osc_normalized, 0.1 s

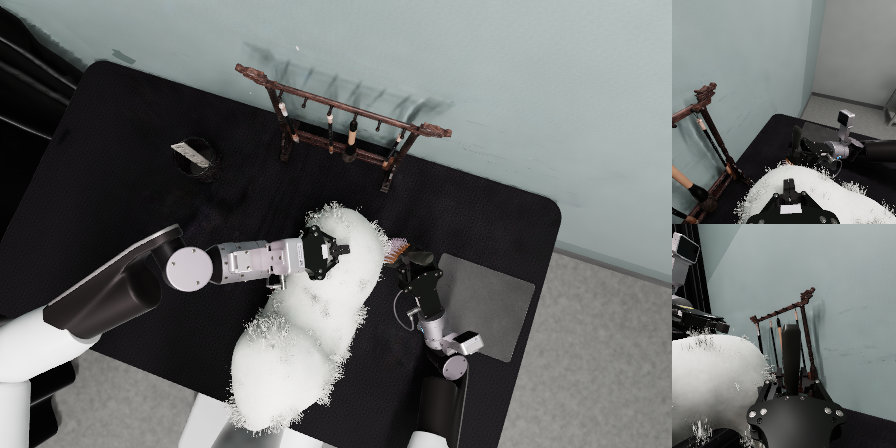R 612 -182 180, 68 61 42, 71 -69 -15, 26. L 577 -46 280, 40 -78 -48, -89 -46 0, 0. Camera 570 -37 972, 6 2 -100, 35 -94 0

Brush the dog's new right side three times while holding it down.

[-0.009, -0.066, 0.000, -0.002, -0.007, -0.032, 1.00, 0.000, 0.000, 0.000, 0.000, 0.000, 0.000, 1.00]
